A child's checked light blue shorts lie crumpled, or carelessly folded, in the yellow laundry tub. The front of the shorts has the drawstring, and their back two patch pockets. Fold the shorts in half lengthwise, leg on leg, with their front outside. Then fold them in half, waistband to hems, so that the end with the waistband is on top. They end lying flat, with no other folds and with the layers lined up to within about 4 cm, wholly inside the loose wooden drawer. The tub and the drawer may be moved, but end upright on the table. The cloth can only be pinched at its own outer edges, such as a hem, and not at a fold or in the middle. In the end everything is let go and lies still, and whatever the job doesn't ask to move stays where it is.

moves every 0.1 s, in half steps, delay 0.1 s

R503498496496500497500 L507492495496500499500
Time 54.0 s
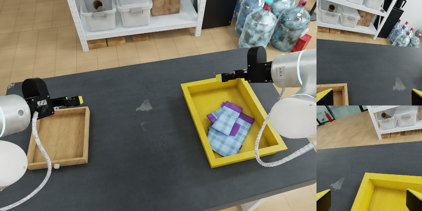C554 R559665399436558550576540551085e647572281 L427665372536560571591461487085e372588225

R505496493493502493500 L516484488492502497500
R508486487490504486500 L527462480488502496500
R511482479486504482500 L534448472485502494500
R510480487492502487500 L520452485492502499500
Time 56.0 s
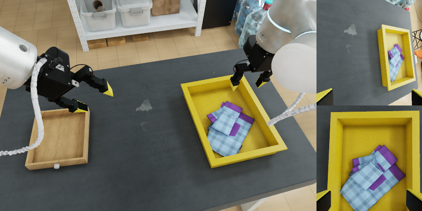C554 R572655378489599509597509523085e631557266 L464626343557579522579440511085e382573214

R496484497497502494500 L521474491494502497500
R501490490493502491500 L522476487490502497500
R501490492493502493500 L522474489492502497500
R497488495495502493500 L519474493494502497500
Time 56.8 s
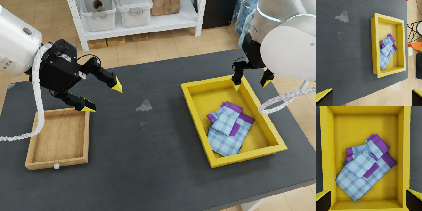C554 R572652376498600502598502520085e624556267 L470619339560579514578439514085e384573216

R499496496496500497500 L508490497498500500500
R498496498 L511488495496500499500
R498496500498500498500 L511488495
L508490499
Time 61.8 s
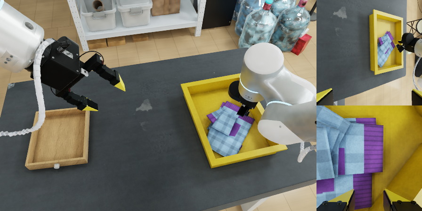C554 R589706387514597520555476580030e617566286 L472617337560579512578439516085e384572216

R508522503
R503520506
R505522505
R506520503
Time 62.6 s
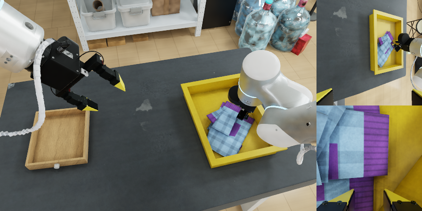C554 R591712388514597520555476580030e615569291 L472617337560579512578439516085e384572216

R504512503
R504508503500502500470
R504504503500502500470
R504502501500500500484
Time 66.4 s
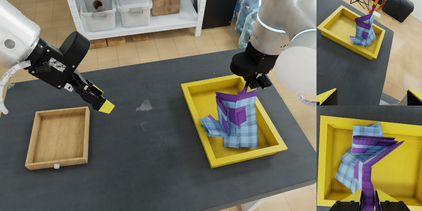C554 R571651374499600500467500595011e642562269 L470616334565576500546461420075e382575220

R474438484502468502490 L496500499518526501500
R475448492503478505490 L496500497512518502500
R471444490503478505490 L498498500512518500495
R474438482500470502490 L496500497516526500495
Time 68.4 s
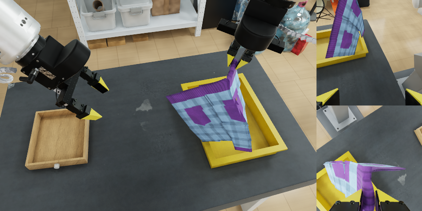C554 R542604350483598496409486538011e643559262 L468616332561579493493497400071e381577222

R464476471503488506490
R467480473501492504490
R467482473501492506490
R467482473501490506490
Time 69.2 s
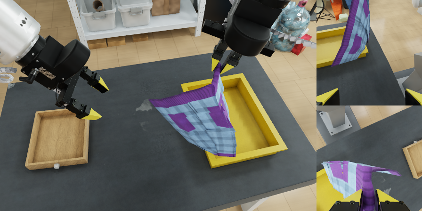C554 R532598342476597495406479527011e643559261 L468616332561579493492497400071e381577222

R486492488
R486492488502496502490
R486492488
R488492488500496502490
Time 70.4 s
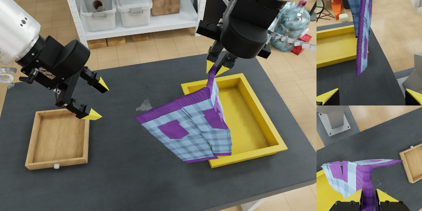C554 R529596339475597495406477525011e642558260 L468616332561579493492497400071e381577222

hold
hold
hold
hold
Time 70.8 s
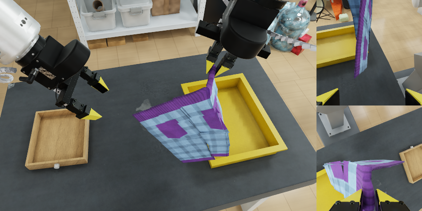C554 R529597339475597495406477525011e642558260 L468616332561579493492497400071e381577222

hold
hold
hold
hold
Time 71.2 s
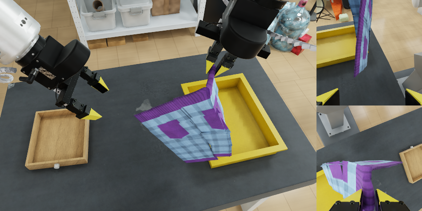C554 R528596339475597495406477525011e642558260 L468616332561579493492497400071e381577222

hold
hold
hold
hold
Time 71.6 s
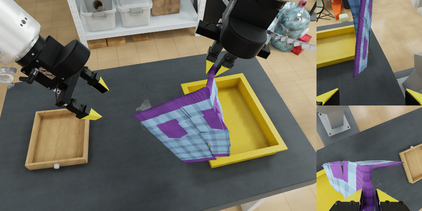C554 R528596339475597495406477525011e642558260 L468616332561579493492497400071e381577222

hold
hold
hold
hold
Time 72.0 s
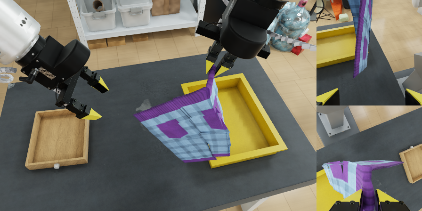C554 R528596339475597495406477525011e642558260 L468616332561579493492497400071e381577222

hold
hold
hold
hold
hold
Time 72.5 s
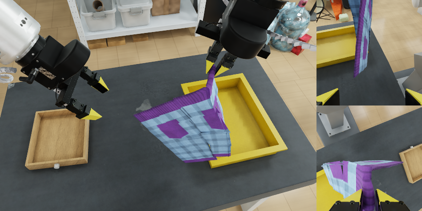C554 R528596339475597495406477525011e642558260 L468616332561579493492497400071e381577222

hold
hold
hold
hold
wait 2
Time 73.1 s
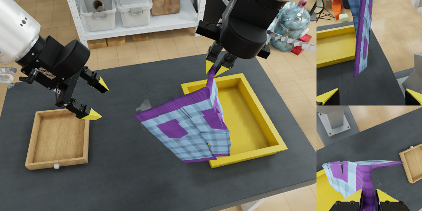C554 R528596339475597495406477525011e642558260 L468616332561579493492497400071e381577222

hold
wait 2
L507508505500502500488
L515516508500506500488
L532532517500512500484
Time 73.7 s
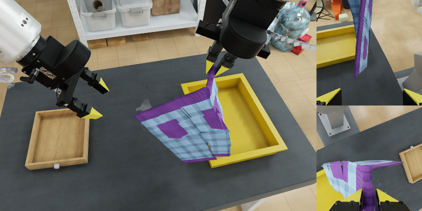C554 R528596339475597495406477525011e642558260 L469617333561579492490498401060e381578225

L543542522500516500490
L553552526498520498488
L555552526498520498492
L546544521498514500500
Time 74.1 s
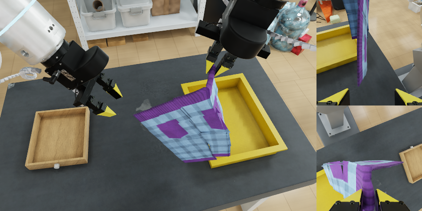C554 R528596339475597495406477525011e642558260 L477627337560579485478498402044e383581234

L540538514500510500494
L535532509500510500495
L532528504500508500500
L524522503
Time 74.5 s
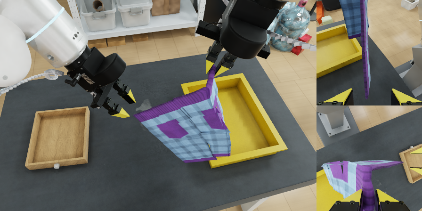C554 R528596339475597495406477525011e642558260 L483634339559579481472497404039e385585242

L520518501500504500500
L517516496
L515516496
L513512496
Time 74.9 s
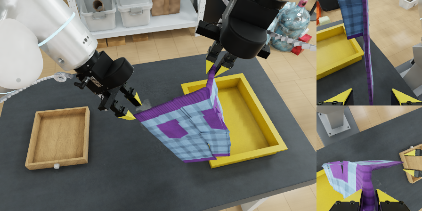C554 R528596339475597495406477525011e642558260 L486636340558579480470498405039e386586244

L511512495
L506510497
L506510497
L506512497
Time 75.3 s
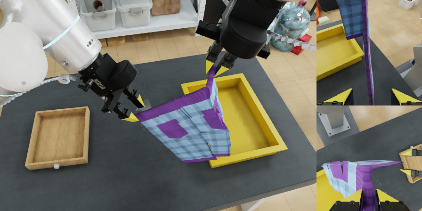C554 R528596339475597495406477525011e642558260 L488638339558579480470498405039e386586245

L507512495
L505510495498500500461
L502506498500500500461
L500504500500500500476
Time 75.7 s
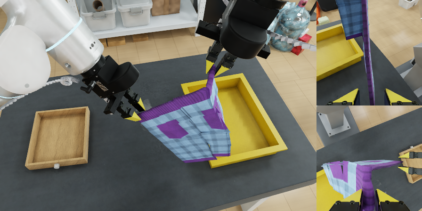C554 R528596339475597495406477525011e642558260 L489639339558579480470498405012e386586245

L500504498500500500489
L500504498500500500489
L500504498500500500489
hold
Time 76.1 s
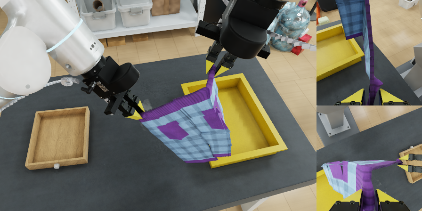C554 R528596339475597495406477525011e642558260 L489639339558579480470498405012e386586245

hold
hold
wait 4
R500500498500504500490 L498498498498496502490
R502502498498508498490 L499498496495494503490
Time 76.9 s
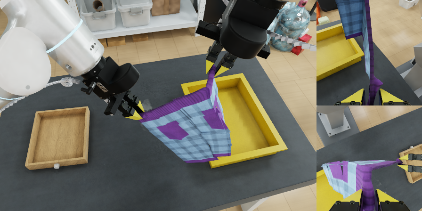C554 R528597339475597495406477526011e642558260 L488639339558579480471497404012e386586244

R505506497497518494490 L497494492495488507490
R505510497493528491490 L497492490492484511490
R505512495493530491490 L496488485492480513490
R507512495491534491490 L496488483490478513490
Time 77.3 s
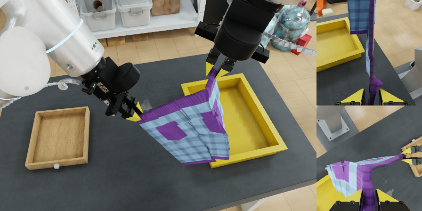C554 R529598338478598495411483543011e641557260 L488639337555581482484490402012e387584242

R507514495491536489490 L496488483490478513490
R505514495491536489490 L496490483490480515490
R505512495491534489490 L496490483490480515490
R507512495491534489490 L498486486490478513490
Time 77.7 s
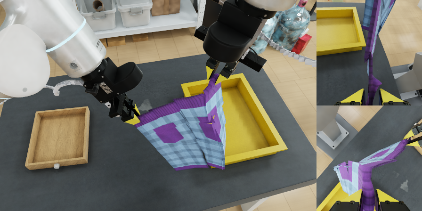C554 R531601336485599493425493566011e637556259 L487637334550585484501480402012e388580240

R505512497493536489490 L494486487490478513490
R505512497493536489490 L494486487490478515490
R505512495491536491490 L496486487492478515490
R505512497491536491490 L498484488492478513490
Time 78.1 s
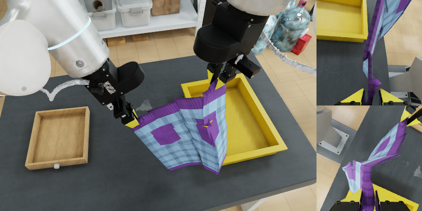C554 R532604334490599490445503583011e632555259 L485636331544589485521473406012e390577238

R506514499491536489490 L500484486490478513490
R504516499491536489490 L500484488490478515490
R504518499491536489490 L501482490490478515490
R504520499491536489490 L506482489492478513490
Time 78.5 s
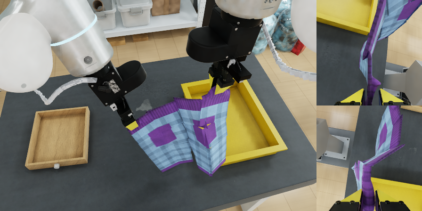C554 R533607333494599486470512594011e627553258 L485633327537591484540469414012e393575236

R504520501491536491490 L506484489492478513490
R506518501491536491490 L504484486490478513490
R508518501491536489490 L503482490490478513490
R506518501491536489490 L503484490490478515490
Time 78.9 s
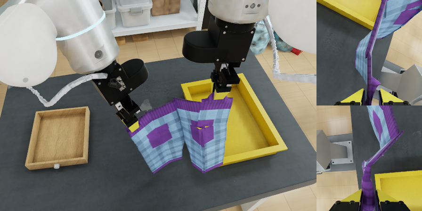C554 R534611332497598480496520598011e622553259 L485631325531593483557467425012e396573236

R504518499491536489490 L506484489490478515490
R504518499491536489490 L508484489490478513490
R504518501491536489490 L508484489490478513490
R504518501491536489490 L508486489490478513490
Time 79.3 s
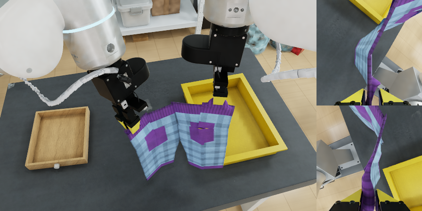C554 R534614331499597474524525594011e618552259 L485628322525595480573468439012e400571237

R504520501491538491490 L512486490490480513490
R504520499491538491490 L514484490490480513490
R504520499491536489490 L517484492490478513490
R502518498491536489490 L518486490490478513490
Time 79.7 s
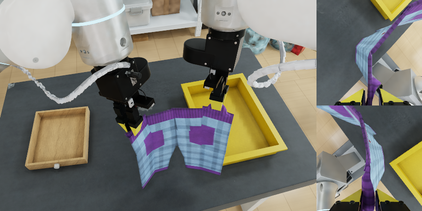C554 R534618330498595469550528582011e614552260 L487626319519595476585472455012e404570239

R498518498491536489490 L519488491488478512490
R498518498491536489490 L521488491488478512490
R496516497491536489490 L525490493490478513490
R494516497491536489490 L525490491490478513490
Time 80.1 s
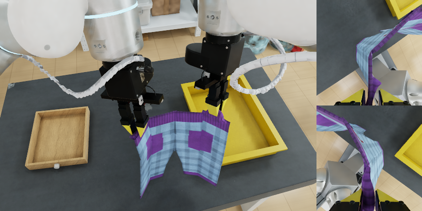C554 R533621328496593463571528564011e611552260 L490624317515595471594477473012e409569241

R496514497493536495490 L533494493493480509490
R499514496496534499490 L541496498495478505490
R507512495499530510490 L554502504503478496490
R509510491501528518490 L564506507510478489490
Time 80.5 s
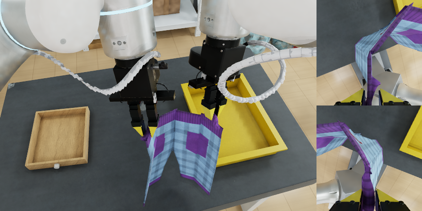C554 R530624328487592463584530544011e615552259 L498623317518594472597479491012e411568242

R518508488503526523490 L566512501514480486490
R520510485504524527490 L569514500516480484490
R518508484502514516490 L542512490507488491490
R519510480502512516490 L542514488508490489490
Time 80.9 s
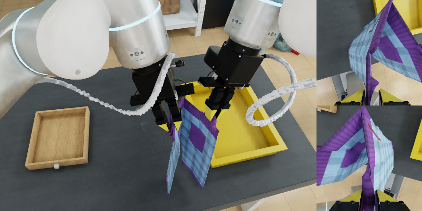C554 R532625327467589469585543532011e632553255 L510625319530594484595470502012e409567239

R510510489507520523490 L562512505516482484490
R514510484502512516490 L540512491509490491490
R513524482504508513490 L531524484511496493490
R501530492514512516490 L534528501520490489490
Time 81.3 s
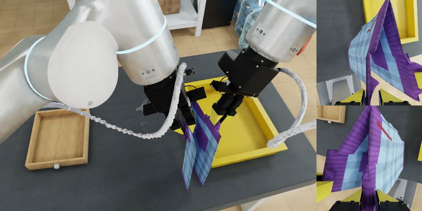C554 R533627327453586480582551525011e646556253 L520626322540592498591460508012e405567235

R483546475514504514490 L502550486519494493490
R466562469513500508490 L469564475514500498490
R475548476508498501490 L466546481506500499490
R467542475 L460538482502500500490
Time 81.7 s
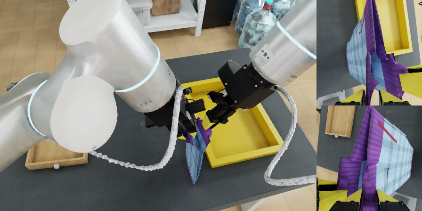C554 R528635324446583489579555528011e651558252 L518635320543590510590456505012e400567229

R450538485504500499490 L450538485504500501490
R442548484506500497490 L437544485504498499490
R464536483 L457530488
R465536487 L458530486
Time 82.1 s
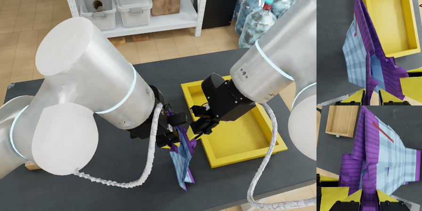C554 R518641322445583492578554530011e642554251 L508642318544589513589455504012e394568223

R451536491502500498490 L449534487504502499490
R441546488505500495490 L435544487
R459532488503500494490 L455532488
R461532489503500494490 L457530488500498498490
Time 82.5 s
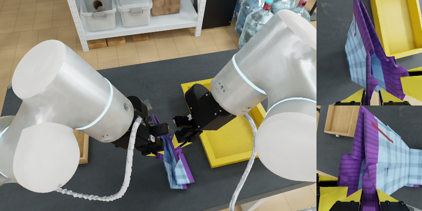C554 R509647320446584493579553531011e630551251 L499649316545588514589455503012e389569217

R451534491 L449534489
R440544483503500494490 L435544485501498496490
R459532488 L455530490
R459532490503500494490 L456532486499498496490
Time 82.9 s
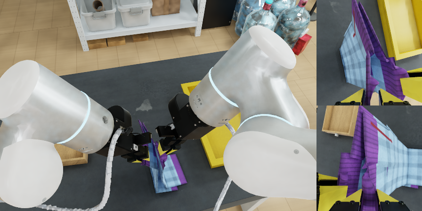C554 R500653318448585495580550532011e618550251 L490655314547587516588453502012e386570212

R450534493503502492490 L449536487501500494490
R441544486504500488490 L437546485499498494490
R459530490503500492490 L457534488
R461532490501500490490 L459534488497498494490
